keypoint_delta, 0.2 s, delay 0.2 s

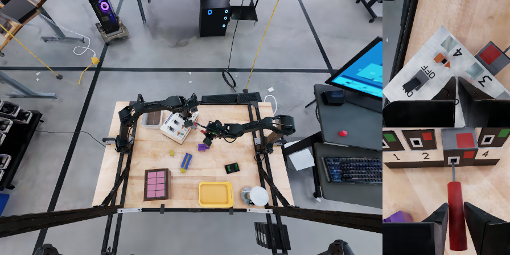R 102 986 395, -56 76 33, 50 0 87, 18. L -15 915 489, 24 94 25, 28 18 -94, 0. Camera 1054, 0 91 40, 100 0 0

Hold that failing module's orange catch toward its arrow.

R499498501506499511493499488 L500473501514509450486492546
